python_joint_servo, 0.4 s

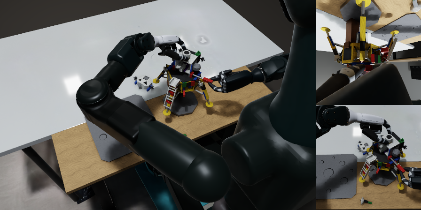R joints -54 -65 76 -32 -130 1 -8, 373 -91 207, 69 55 -48, -62 79 1, 11, tips -32 66 213, -23 95 206, -28 67 143, -46 80 131, -69 89 130. L joints -80 35 -66 14 -21 2 -25, 472 -46 276, -30 -74 -60, 90 -43 7, 28, tips 7 69 218, 1 117 214, 16 73 153, 34 84 140, 58 94 142. Camera -140 383 901, 56 -28 -78, -45 -89 0
right.servo_j([-0.947, -1.140, 1.318, -0.558, -2.271, 0.014, -0.134])
right.gripper.move(0.011)
right.move_thumb(-0.032, 0.066, 0.213)
right.move_index(-0.023, 0.095, 0.206)
right.move_middle(-0.028, 0.067, 0.143)
right.move_ring(-0.046, 0.080, 0.131)
right.move_little(-0.069, 0.089, 0.130)
left.servo_j([-1.393, 0.617, -1.143, 0.242, -0.367, 0.034, -0.440])
left.gripper.move(0.028)
left.move_thumb(0.007, 0.069, 0.218)
left.move_index(0.001, 0.117, 0.214)
left.move_middle(0.016, 0.073, 0.153)
left.move_ring(0.034, 0.084, 0.140)
left.move_little(0.058, 0.094, 0.142)

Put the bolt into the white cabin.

right.servo_j([-0.969, -1.109, 1.314, -0.525, -2.255, 0.002, -0.144])
right.gripper.move(0.000)
right.move_thumb(-0.031, 0.066, 0.213)
left.servo_j([-1.385, 0.609, -1.164, 0.246, -0.352, 0.049, -0.442])
left.gripper.move(0.000)
left.move_thumb(0.007, 0.070, 0.218)
